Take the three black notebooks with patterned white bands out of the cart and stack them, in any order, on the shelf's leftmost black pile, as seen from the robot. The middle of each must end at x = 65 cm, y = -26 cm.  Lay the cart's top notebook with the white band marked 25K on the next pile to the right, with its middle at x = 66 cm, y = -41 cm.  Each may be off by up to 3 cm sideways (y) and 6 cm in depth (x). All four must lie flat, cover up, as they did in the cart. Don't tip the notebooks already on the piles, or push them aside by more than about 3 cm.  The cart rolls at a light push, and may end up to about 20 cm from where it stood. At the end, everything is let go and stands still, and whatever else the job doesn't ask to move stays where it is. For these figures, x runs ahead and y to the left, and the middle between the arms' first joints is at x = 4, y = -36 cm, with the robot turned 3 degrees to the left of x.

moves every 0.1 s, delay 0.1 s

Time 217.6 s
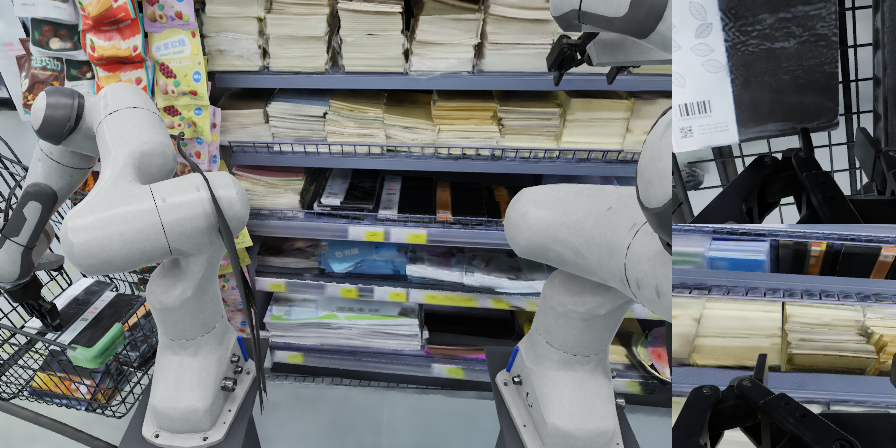C536 R607580464506586551400502508087e577541315 L305727460515599499590486459037e386586454

L489511490498478501522
L493518496498478502512
L495522500499484502510
L496525503499491502500
L495524505500496502500
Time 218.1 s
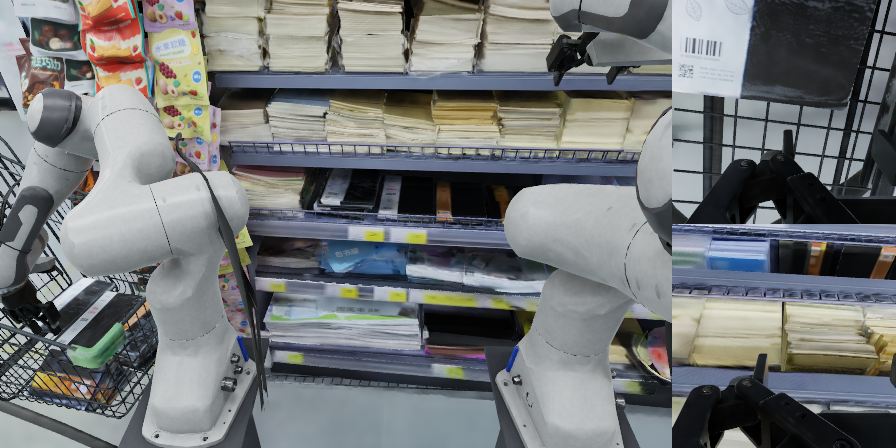C536 R607580464506586551400502508087e577541315 L304728457515599500597485482059e384587453

L495523506
L496521507
L496519508
L497516510
L497514512
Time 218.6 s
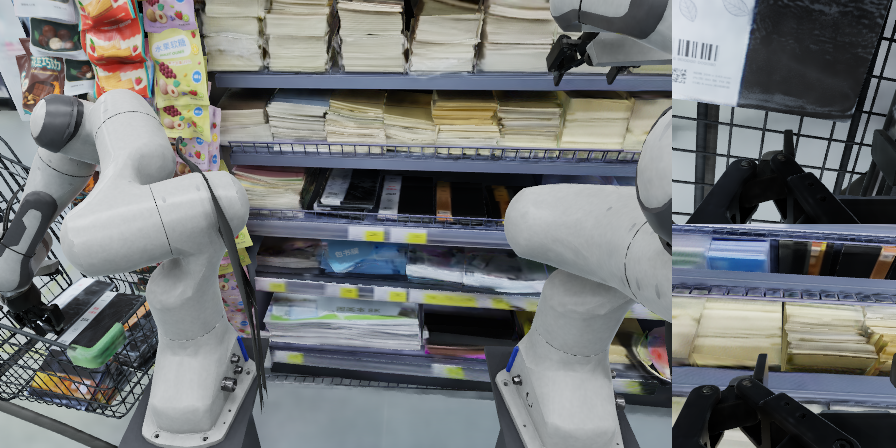C536 R607580464506586551400502508087e577541315 L305731458516599499597485483059e385589454

L496513511
L497512511
L497512511
L499512512
L500512514
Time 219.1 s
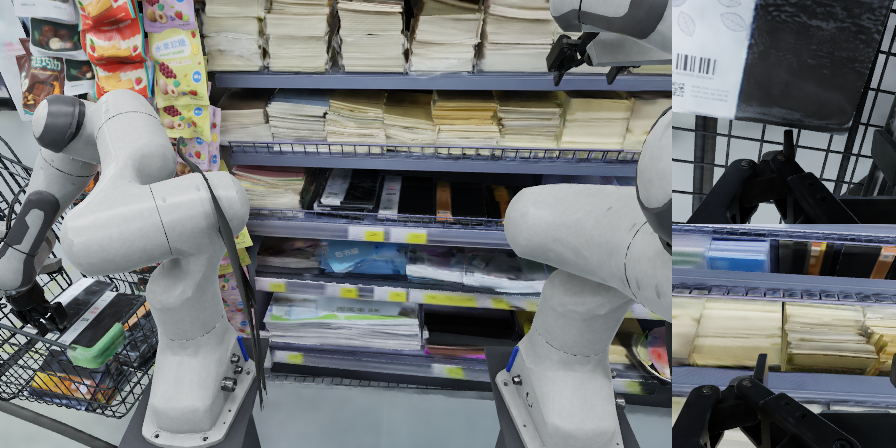C536 R607580464506586551400502508087e577541315 L306731460516599499597485484059e385590454

L500512514
L500512514
L500512514
L500512514
L500512514
L500512514
L500512514
L500512514
L500512514
L500512514
L500512514
L500512514
L500512514
L500512514
L501509507
L501507499
L500503498
L499499497
L494497496501503502500
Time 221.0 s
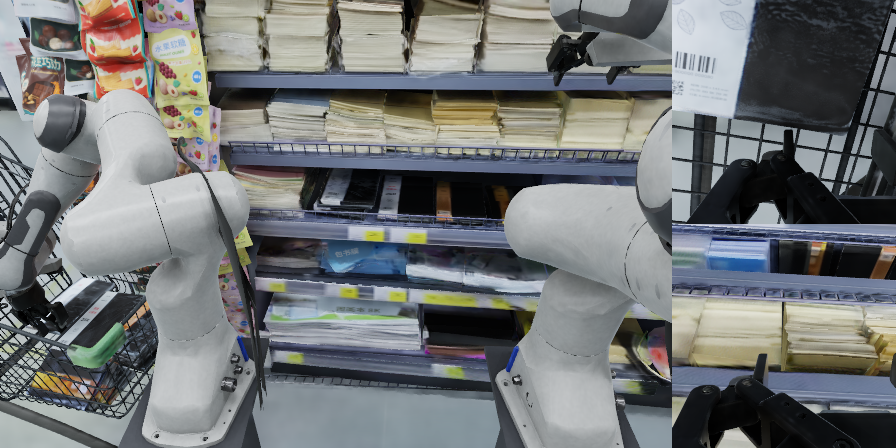C536 R607580464506586551400502508087e577541315 L306731460516599499598485484059e385590454

L489496494502504502500
L487498494502505502500
L487500494502506502500
L490504497502505501500
L492506499502504501500
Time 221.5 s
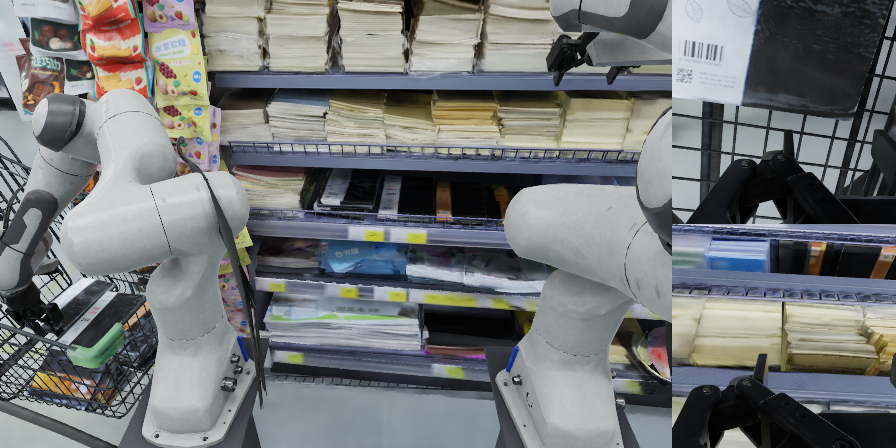C536 R607580464506586551400502508087e577541315 L304730457514599499597486482059e385589454

L493509501502503501500
L494511502502503501500
L495513503502503501500
L496515504502503501500
L496516505502502501500
L495516505502502501500
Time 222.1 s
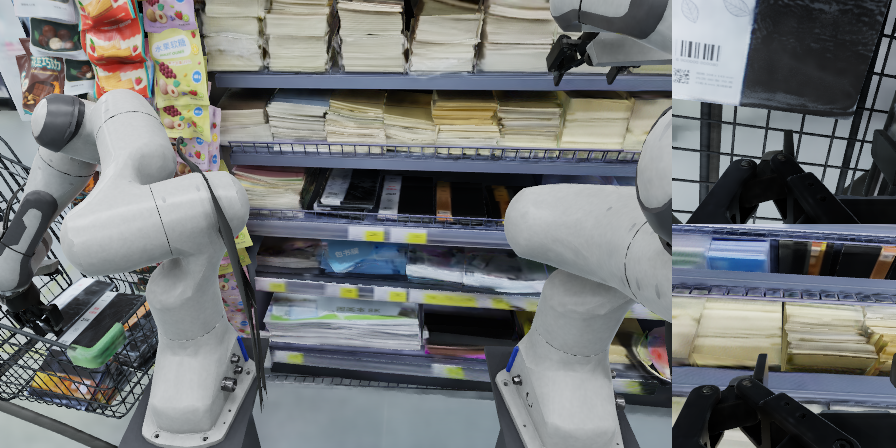C536 R607580464506586551400502508087e577541315 L304731458515599499597485481059e385590454

L495515507502502502500
L495513509501502502500
L494512509501502502500
L495512509501502502500
L496512509
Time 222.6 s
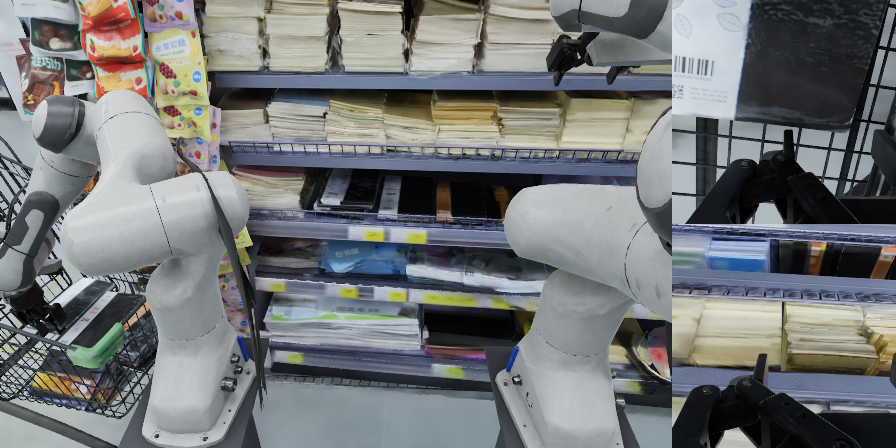C536 R607580464506586551400502508087e577541315 L305732460515599499597485480059e385590454

L498511511
L499511514
L499511514
L499511514
L499511514
L499511514
L499511514
L499511514
L499511514
L499511514
L499511514
L499511514
L499511514
L499511514
L499511514
L499511514
L500507507
L501502501
L500496500
L499491499
L495488498
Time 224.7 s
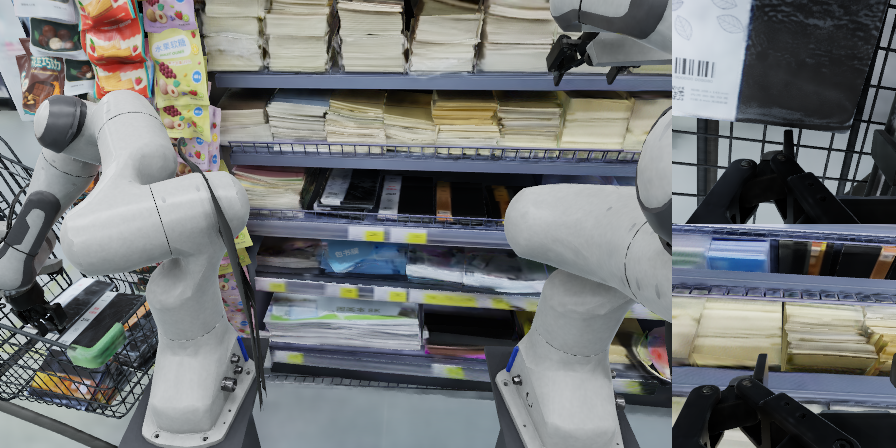C536 R607580464506586551400502508087e577541315 L305731460515599499597485480059e385590454

L491485496
L488488492
L489492489
L491495489
L494500490
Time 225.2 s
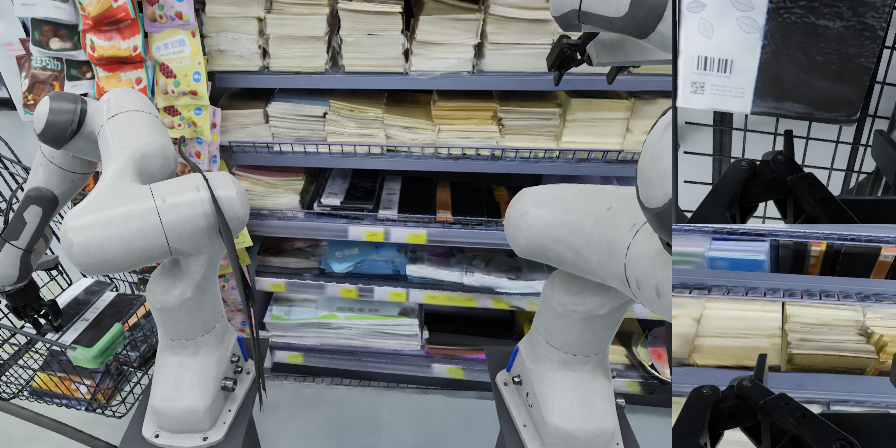C536 R607580464506586551400502508087e577541315 L302728460513599499597487480059e386589454

L496503491
L496503493
L496503493
L497503494
L497503494
L497503494
L497503494
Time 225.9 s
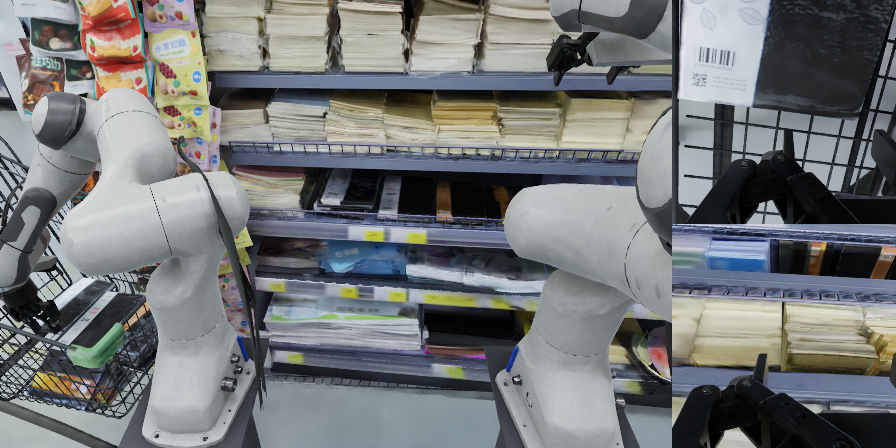C536 R607580464506586551400502508087e577541315 L302728459513599499597487480059e385589454

L497503495
L497503497
L498503500
L499502502
L499502503
